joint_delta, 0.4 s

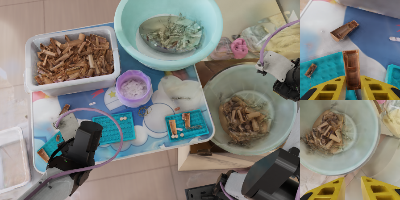R joints -40 83 79 -67 -2 -83, 247 -429 200, 28 -18 -94, 65 -69 32, 17. L joints -32 71 20 -5 -34 -41, 265 173 47, 70 22 -68, 33 -94 3, 16. Camera -1 -12 857, 38 -7 -92, -18 -98 0

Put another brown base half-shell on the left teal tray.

R500500500500500500501 L452603544415366277494
